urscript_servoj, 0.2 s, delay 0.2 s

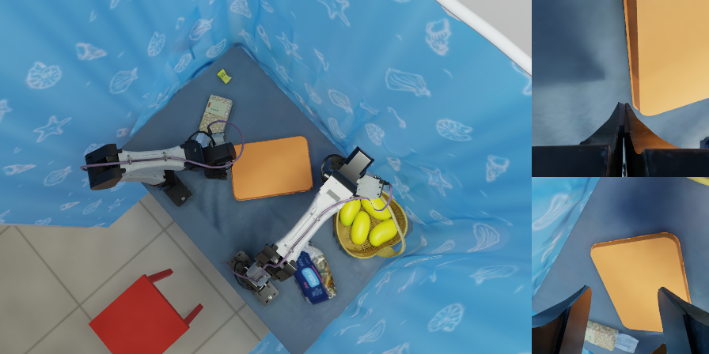R joints 7 109 116 -74 4 63, 416 -154 232, 38 -2 -92, -77 -55 -31, 59. L joints -29 65 32 -41 1 -77, 162 100 49, 23 -14 -96, 72 -64 27, 0. Camera 137 -149 1356, 10 11 -99, 74 -67 0
servoj([0.1291, 1.9107, 2.0217, -1.2962, 0.0645, 1.1051]) # right
rq_move(81) # right
servoj([-0.5008, 1.1260, 0.5556, -0.7209, 0.0184, -1.3444]) # left
rq_move(255) # left

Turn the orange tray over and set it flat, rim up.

servoj([0.2134, 2.0496, 2.0954, -1.2814, 0.0857, 1.0994]) # right
rq_move(78) # right
servoj([-0.3619, 1.0266, 0.4460, -0.6311, 0.0871, -1.3399]) # left
